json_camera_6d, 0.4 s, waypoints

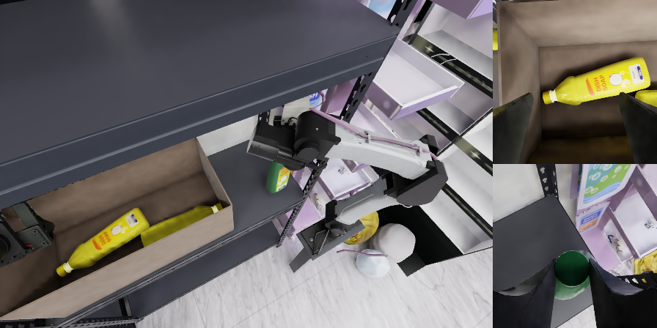R 113 -74 667, 6 -49 87, 100 2 -5, 32. L -484 152 510, -36 -30 89, 90 -35 24, 87. Camera 800, 0 -55 -84
{"right": {"position": [0.113, -0.074, 0.667], "rotation": [-0.009, -0.872, -0.490, 0.998, 0.020, -0.054], "gripper": 0.032}, "left": {"position": [-0.484, 0.152, 0.510], "rotation": [-0.242, -0.887, -0.394, 0.903, -0.354, 0.244], "gripper": 0.087}}

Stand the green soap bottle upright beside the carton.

{"right": {"position": [0.123, -0.099, 0.652], "rotation": [0.080, -0.809, -0.582, 0.989, 0.136, -0.052], "gripper": 0.000}, "left": {"position": [-0.484, 0.152, 0.510], "rotation": [-0.241, -0.886, -0.395, 0.903, -0.355, 0.244], "gripper": 0.087}}
